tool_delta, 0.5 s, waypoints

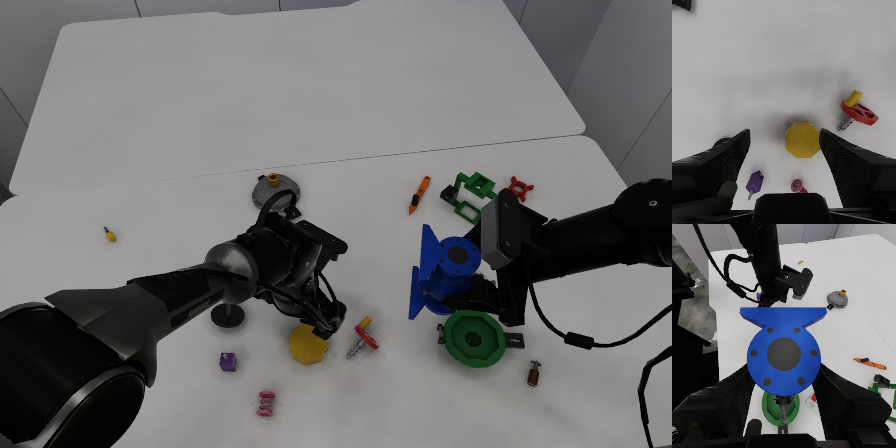R 145 498 296, -70 70 15, 17 -4 99, 60. L -53 633 318, 2 99 15, 85 7 -53, 85. Camera 688, 0 80 60, 100 0 0

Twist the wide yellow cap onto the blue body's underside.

R500500500500500500459 L478526505493484494501
